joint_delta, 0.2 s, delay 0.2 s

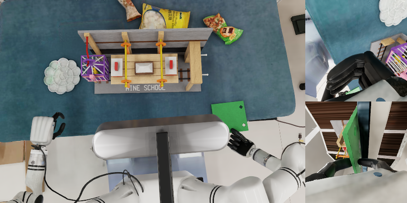R joints 15 -85 -37 -56 -101 67 171, 203 -358 5, 84 50 21, 18 11 -98, 6, tips 3 104 111, -12 114 144, -18 70 92, -34 75 80, -51 77 69. L joints -3 -71 -2 -89 97 81 4, 299 355 142, 30 -51 -81, 91 -9 40, 17, tips -2 100 114, 16 118 144, 20 69 88, 37 74 78, 53 78 69. Camera 193 3 1127, 15 -1 -99, -10 -100 0

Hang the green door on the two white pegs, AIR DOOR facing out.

R502513500479498501490494i500499500 L500500500500500500500506t500500500i500500500
